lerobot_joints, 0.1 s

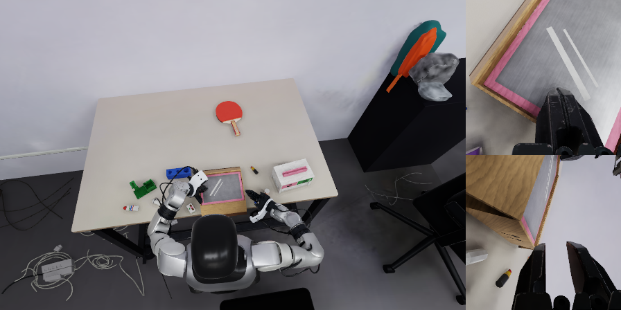R joints 0 -62 20 -5 -54 -26 -10, 285 -119 89, 66 72 -21, -1 29 96, 20. L joints -43 33 -23 -8 -10 75 -48, 325 63 67, 38 -54 -75, -82 -57 0, 0. Camera -134 -40 1051, 54 -2 -84, -5 -100 -1
{"right_j1.pos": -0.2, "right_j2.pos": -62.0, "right_j3.pos": 20.2, "right_j4.pos": -5.4, "right_j5.pos": -53.8, "right_j6.pos": -26.1, "right_j7.pos": -10.1, "right_grip.pos": 24, "left_j1.pos": -42.6, "left_j2.pos": 33.0, "left_j3.pos": -23.4, "left_j4.pos": -7.7, "left_j5.pos": -10.5, "left_j6.pos": 75.2, "left_j7.pos": -48.4, "left_grip.pos": 0}

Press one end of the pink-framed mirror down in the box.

{"right_j1.pos": -0.2, "right_j2.pos": -62.0, "right_j3.pos": 20.2, "right_j4.pos": -5.4, "right_j5.pos": -53.8, "right_j6.pos": -26.1, "right_j7.pos": -10.1, "right_grip.pos": 25, "left_j1.pos": -42.1, "left_j2.pos": 32.9, "left_j3.pos": -23.0, "left_j4.pos": -8.2, "left_j5.pos": -10.6, "left_j6.pos": 75.2, "left_j7.pos": -48.3, "left_grip.pos": 0}
